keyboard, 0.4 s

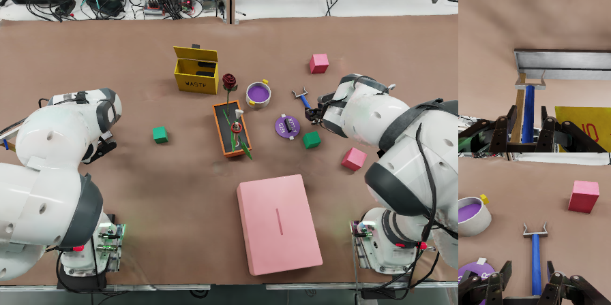R 342 987 550, -29 72 63, 93 4 38, 54. L -534 911 445, -39 72 57, -82 1 -58, 38. Camera 1045, 0 94 34, 100 0 0

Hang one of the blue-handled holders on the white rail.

R> f2 w1 L> d2 e1
